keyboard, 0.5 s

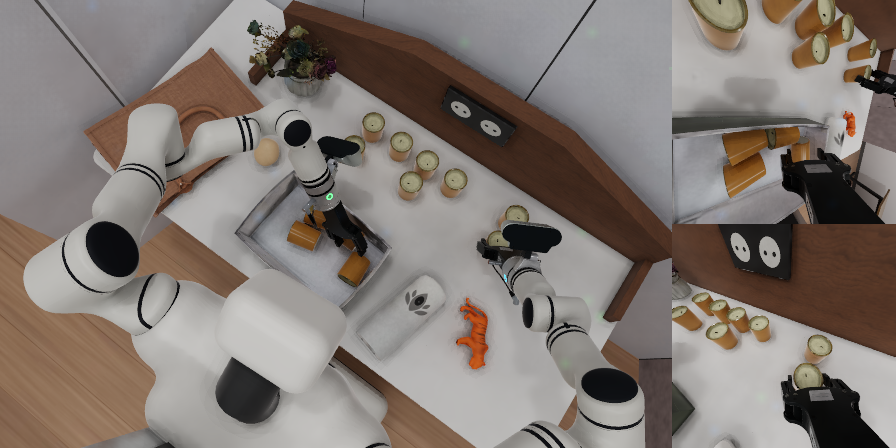R 341 1063 252, 7 85 52, 99 0 -12, 61. L 20 1040 249, 31 84 -44, 74 -50 -44, 57. Camera 1118, -1 96 27, 100 1 0

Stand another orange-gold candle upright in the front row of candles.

L> d6 f17 s8 x1
